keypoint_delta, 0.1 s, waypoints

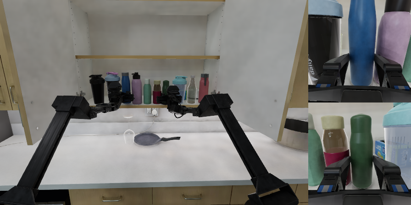R 77 217 1045, -13 -23 96, 99 1 13, 47. L -182 206 1029, 14 -17 98, 99 -2 -15, 51. Camera 627, 0 25 97, 100 0 0

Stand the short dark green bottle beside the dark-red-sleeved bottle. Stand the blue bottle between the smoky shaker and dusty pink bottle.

R506503504524498503484498497 L499501504481498503515498497
